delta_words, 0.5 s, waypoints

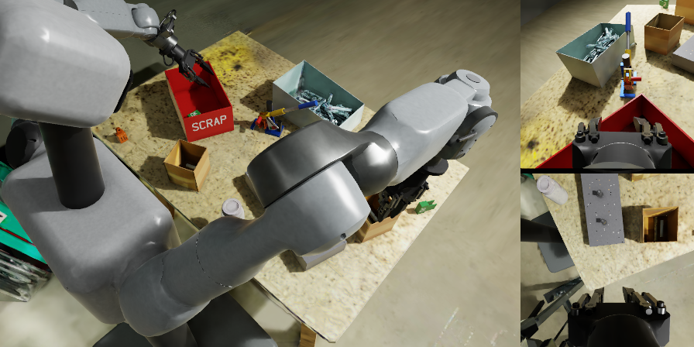R 276 706 430, -12 99 -8, 91 14 40, 35. L -179 862 1090, 67 75 0, -21 18 -96, 59. Camera 1045, 0 79 61, 100 0 0

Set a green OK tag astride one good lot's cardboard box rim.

R right 0 tipaway 0 open 1 L left 59 down 71 away 13 tipaway 1 cw 30 tipleft 29 open 1
